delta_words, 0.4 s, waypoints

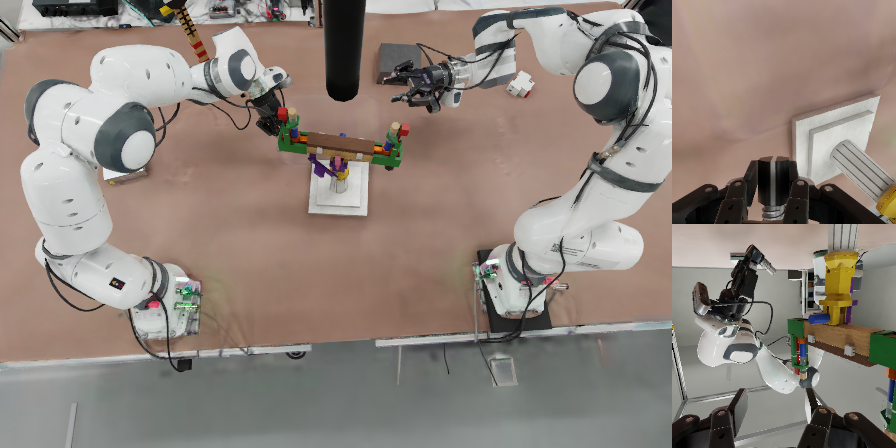R 146 871 645, -92 -15 -36, 36 2 -93, 54. L -156 1055 598, 36 84 -40, 90 -42 -8, 28. Camera 1164, 0 96 29, 100 0 0

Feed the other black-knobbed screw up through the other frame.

R right 0 tipaway 0 open 1 L right 13 up 28 near 44 tipnear 27 ccw 18 tipleft 2 close 28
